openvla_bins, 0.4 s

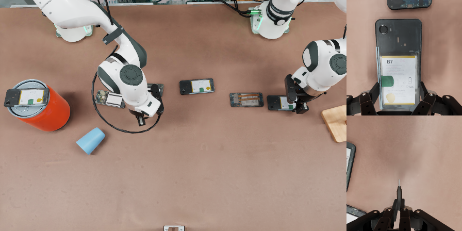R -144 13 1026, -5 40 92, 27 89 -37, 10. L 567 -58 1110, 2 32 95, 3 -95 32, 76. Camera 1047, -2 -33 -94

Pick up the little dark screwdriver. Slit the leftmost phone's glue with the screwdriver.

145 101 80 43 94 137 0 67 101 98 130 139 162 126
